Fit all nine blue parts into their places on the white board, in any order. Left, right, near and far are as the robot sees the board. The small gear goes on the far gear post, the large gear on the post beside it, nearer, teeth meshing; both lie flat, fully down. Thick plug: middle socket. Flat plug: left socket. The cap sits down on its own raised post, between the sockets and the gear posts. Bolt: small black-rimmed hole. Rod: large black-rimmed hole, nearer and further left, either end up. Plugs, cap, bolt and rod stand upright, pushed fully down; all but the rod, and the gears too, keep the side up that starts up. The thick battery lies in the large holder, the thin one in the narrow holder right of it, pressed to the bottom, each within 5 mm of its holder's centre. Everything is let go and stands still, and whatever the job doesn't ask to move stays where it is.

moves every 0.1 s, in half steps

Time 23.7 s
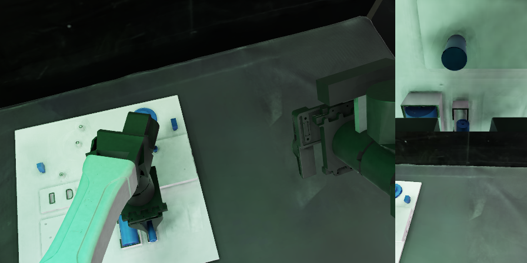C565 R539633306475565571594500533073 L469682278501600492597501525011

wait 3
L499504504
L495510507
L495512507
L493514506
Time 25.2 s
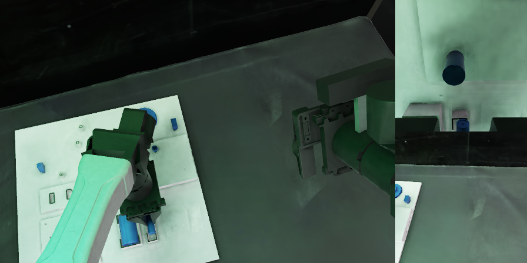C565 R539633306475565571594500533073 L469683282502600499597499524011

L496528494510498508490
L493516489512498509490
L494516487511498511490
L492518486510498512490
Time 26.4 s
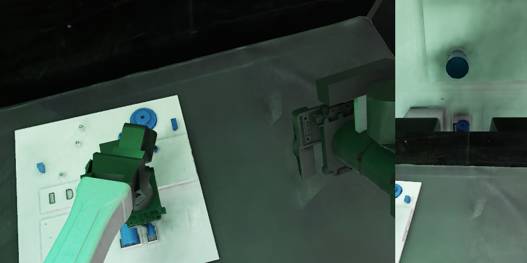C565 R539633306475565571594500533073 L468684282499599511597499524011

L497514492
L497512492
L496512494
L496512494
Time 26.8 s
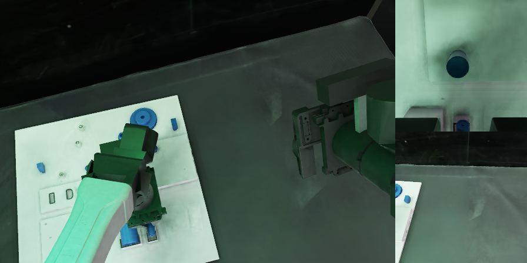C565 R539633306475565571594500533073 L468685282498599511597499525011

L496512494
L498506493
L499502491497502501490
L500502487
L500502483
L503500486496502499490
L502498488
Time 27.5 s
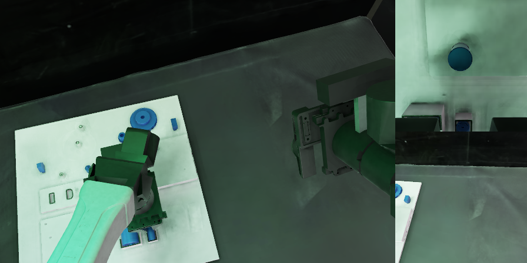C565 R539633306475565571594500533073 L468686280497599510597501525011

L501498492494502498490
L503500493493502497490
L504502495491502496490
L503504497487502495490
L503506499485502494490
L502508501485502494490
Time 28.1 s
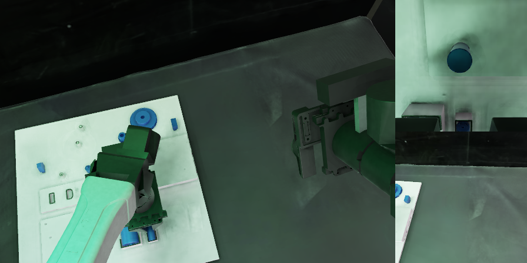C565 R539633306475565571594500533073 L468686280496600506597502525011

L504508501489502494490
L504508500491502495490
L504508500494502493490
L504508500494502493490
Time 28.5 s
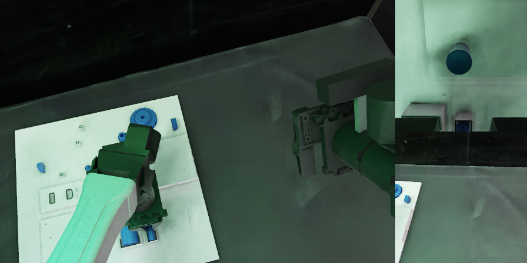C565 R539633306475565571594500533073 L468686280496600505597502525011

L504508500494502493490
L504508500494502493490
L504508500496502494490
L504506500
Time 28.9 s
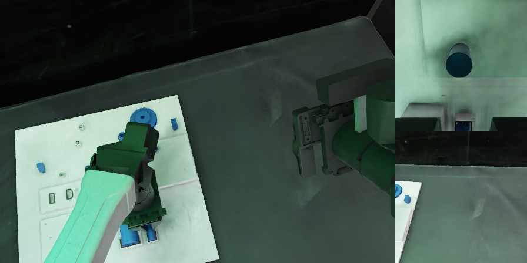C565 R539633306475565571594500533073 L468686280498600503597501524011

L504506500
L504506500
L504506500
L503502499498500499507
L500498500500500500500
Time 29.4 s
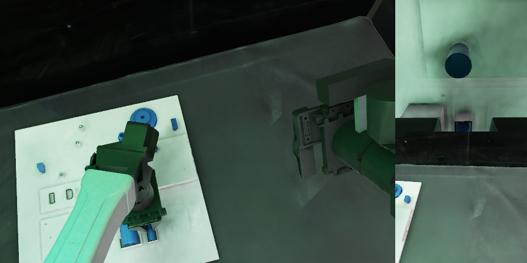C565 R539633306475565571594500533073 L468686280498600503597501524011

L500498500500500500514
L500500500500500500512
L500500500502500501507
L503498503
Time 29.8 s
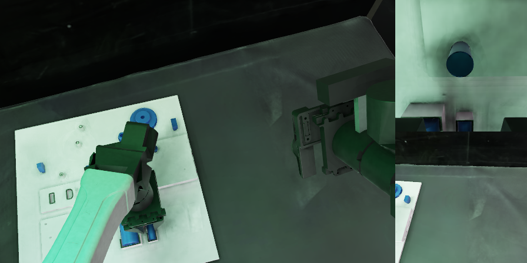C565 R539633306475565571594500533073 L468686279499600502597501523022

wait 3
L500490500
L497482501
L496466509504504501511
L495448519510510502511
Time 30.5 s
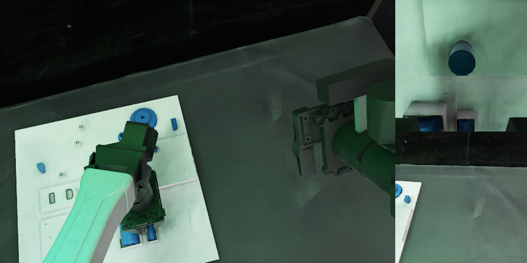C565 R539633306475565571594500533073 L468685279499600500597501523030

L494430538519520501505
L489420558529528502500
L483416573533536504500
L482418577535538505500
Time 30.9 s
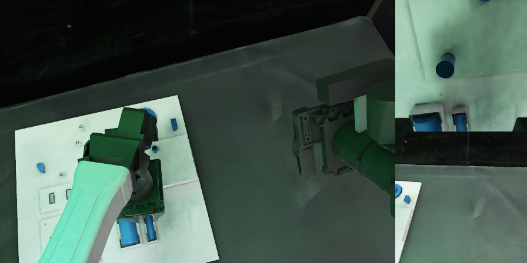C565 R539633306475565571594500533073 L468677285501600508599498510033

L479432573532534506500
L475450561526528505500
L473462554519522505500
L474470546516516504500
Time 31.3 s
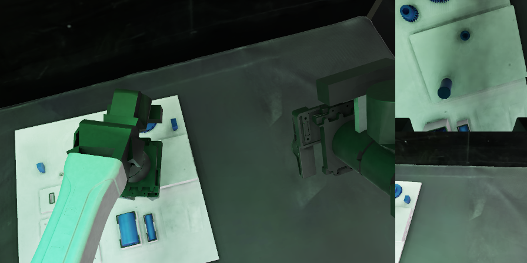C565 R539633306475565571594500533073 L466671293502598518600498496033

L480474537514512503500
L484478532512508502500
L484482530512506502500
L482486530510504502500
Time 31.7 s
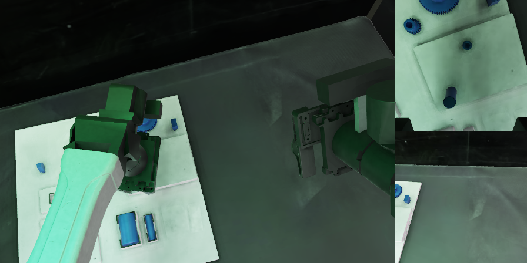C565 R539633306475565571594500533073 L464671295502598519600499492033

L482486532510504502500
L483486534512502502500
L487482529512502502500
L491480524511502500500
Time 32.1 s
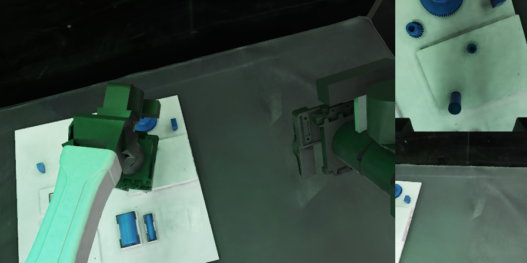C565 R539633306475565571594500533073 L463673296502598519600500490033

L493478525511500500500
L493476525513500500500
L493478523511500500500
L492478521511500500500
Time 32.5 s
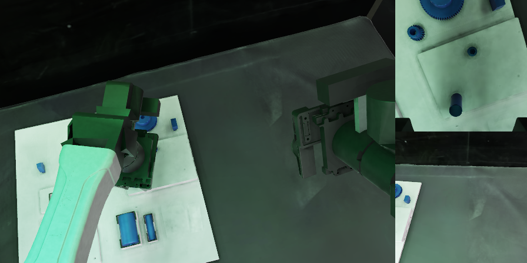C565 R539633306475565571594500533073 L462672298502598521599500490033

L493480519510500502500
L496486511506500500500
L500490506
L500492504
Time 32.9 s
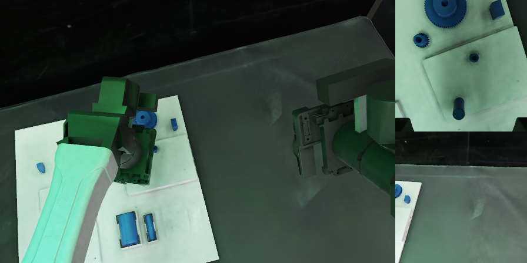C565 R539633306475565571594500533073 L462671299502597523599500490033

L499494502
L500494500
L500494500
L500494500
L500494500
L500494500
L500494500
L500496500
L500496500
L500496500
L500496500
L500496500
L500496500
L500496500
L500496500
L500496500
L497510507
L492522514
L492528516
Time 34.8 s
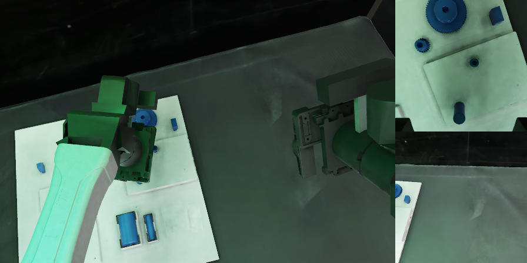C565 R539633306475565571594500533073 L462671301502597526599500490033

L491536512
L496542511
L498548510493500502500
L499554508491500501500
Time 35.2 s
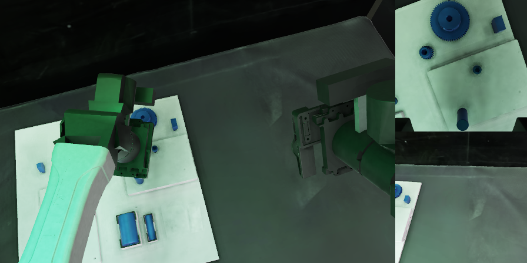C565 R539633306475565571594500533073 L461671303502596528600500490033

L500558504489500500500
L500560504489500500500
L500558506491500501500
L499552504491500501500
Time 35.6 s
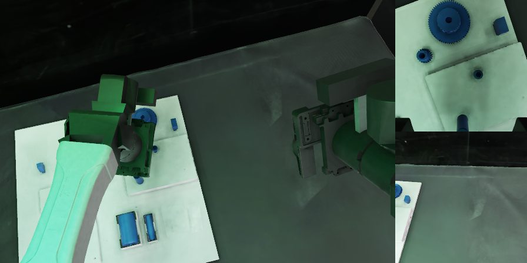C565 R539633306475565571594500533073 L461673304502596528600500490033

L498546499491500501500
L499544497489500500500
L500544496489500502500
L500544496489500502500
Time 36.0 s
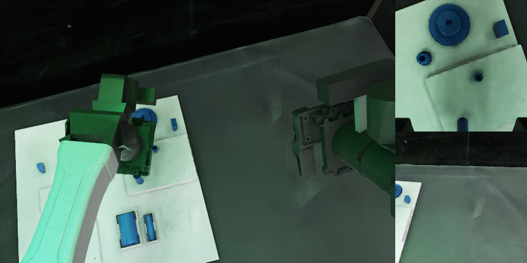C565 R539633306475565571594500533073 L461674305503596529600500490033

L498544493489500502500
L499540491489500500500
L501524492494500500500
L500510494
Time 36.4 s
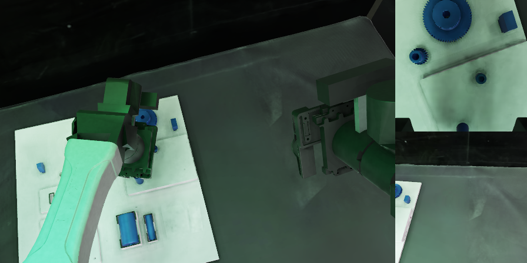C565 R539633306475565571594500533073 L461679305502597525600500490033

L500504496
L500504496
L500504496
L500504496
hold
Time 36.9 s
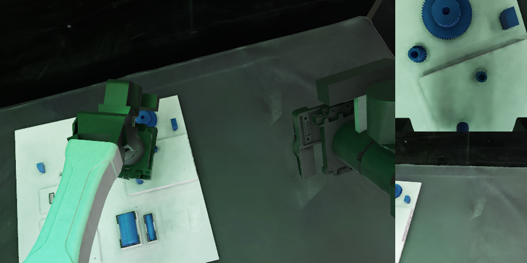C565 R539633306475565571594500533073 L461680304502597524600500490033

hold
L499496502
L499494502
L499496502
L499496502
L499496502
L500496500
L500496500
L500496500
L500496500
L500494500
L500494500
L499492502
L499490502
L499490502
L499490502
L499490502
L499490502
L499490502
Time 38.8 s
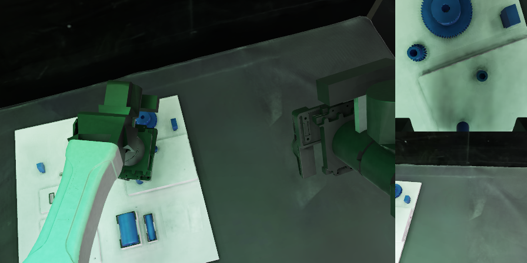C565 R539633306475565571594500533073 L461680304502597523600500490033

L499490504
L500490506
L500490506
L500494504
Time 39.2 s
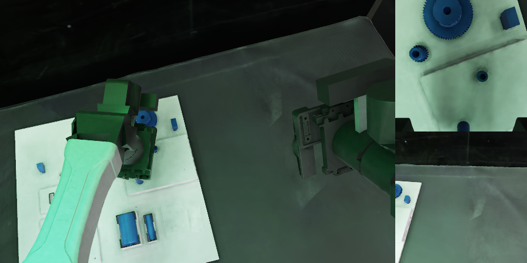C565 R539633306475565571594500533073 L461679304502597524600500490033

hold
hold
hold
L500498500500500500467
L500498500500500500467
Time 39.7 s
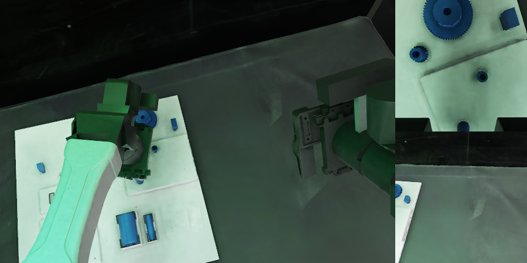C565 R539633306475565571594500533073 L461679304502597524600500490015

L500498500500500500483
L500498500500500500488
L500498500500500500488
L500498500500500500488
L500488504
L501478509
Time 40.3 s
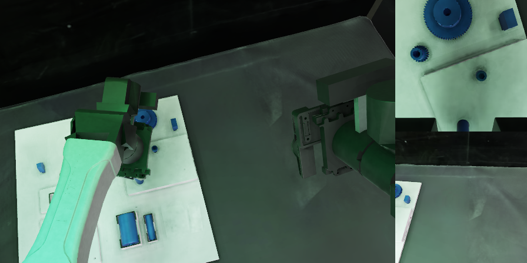C565 R539633306475565571594500533073 L461677304502597524600500490013

L501472509
L501482509
L501494503
L499502502493500502490
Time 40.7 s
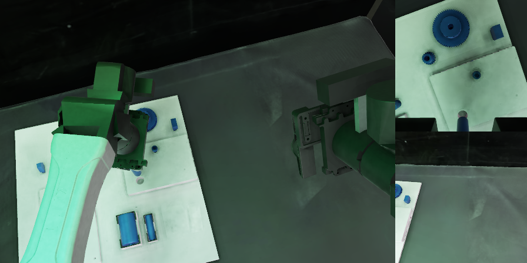C565 R539633306475565571594500533073 L461666306503596528600500490013

L498514499491498501490
L495522496489498500490
L489522489491496501490
L483518487493494502490
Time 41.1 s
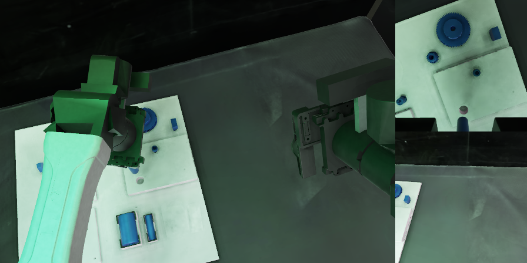C565 R539633306475565571594500533073 L460663305502596527600500491013

L477510476489492500490
L472496466487490500490
L465486457490488498490
L461478455494486500490
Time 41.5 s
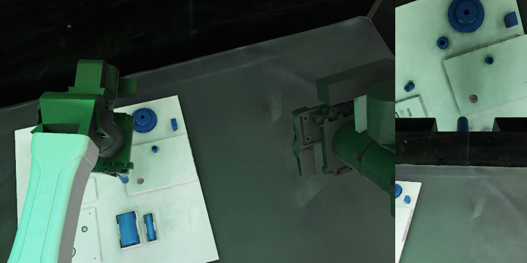C565 R539633306475565571594500533073 L455663300501598521600500495013

L460478448496484499490
L460486447496482499490
L464498444494480500490
L464506442492480499490
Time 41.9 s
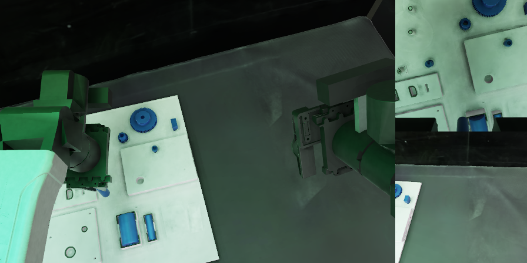C565 R539633306475565571594500533073 L448659292500598520600500503013

L466512442492480499490
L464514442492480499490
L465516440494482500490
L467520440494482500490
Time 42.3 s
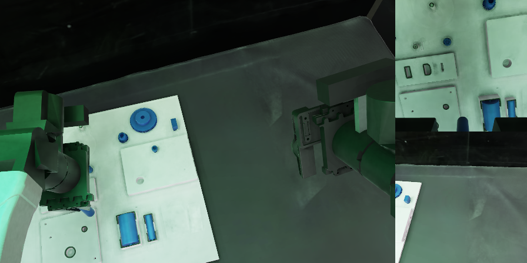C565 R539633306475565571594500533073 L441659283498598518599500512013

L469524439494484500490
L471528440494484500490
L475532441492486499490
L478534445492488499490
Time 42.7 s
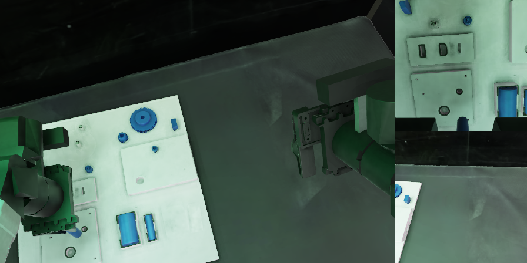C565 R539633306475565571594500533073 L436662274497599516598500519013

L481536454494490500490
L485538460496494500490
L492530471
L496528477
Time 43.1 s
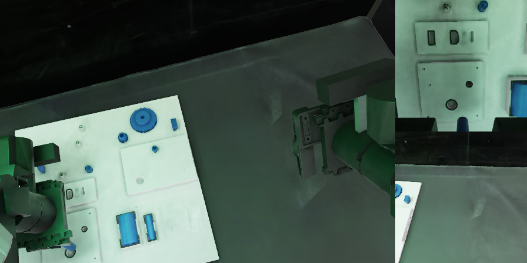C565 R539633306475565571594500533073 L434665269497599515597500522013

L494530481
L496526483
L496528483
L495528490
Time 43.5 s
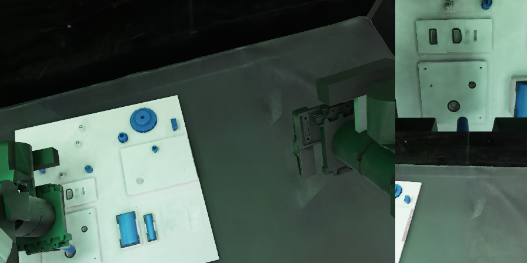C565 R539633306475565571594500533073 L433668269497599515597500523013

L495530490
L496530488
L496532488
L494534487494500498490
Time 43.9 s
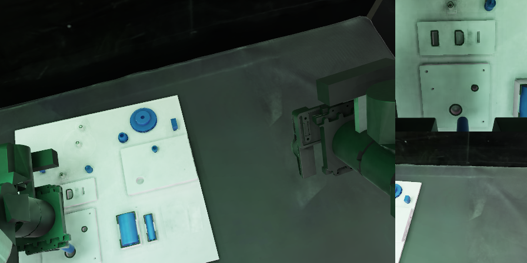C565 R539633306475565571594500533073 L432669269496599516597500523013

L496530488494500498490
L499528487493500497490
L502526488492500499490
L502526488492500499490
L502526488492500499490
L504526489493500497490
